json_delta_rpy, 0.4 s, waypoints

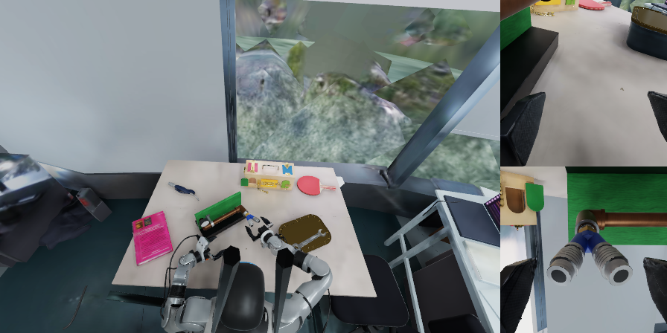R 380 -20 158, 75 59 -30, -62 78 1, 82. L 293 136 84, 66 -72 -22, -69 -70 19, 83. Camera -89 -6 1034, 69 3 -72, 8 -100 4

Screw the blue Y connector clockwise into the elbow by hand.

{"right": {"position": {"x": -0.1, "y": 0.3, "z": 0.0}, "rotation": {"roll": 0.0, "pitch": -0.1, "yaw": 0.0}, "grip": 0.62}, "left": {"position": {"x": 0.0, "y": 0.0, "z": 0.1}}}
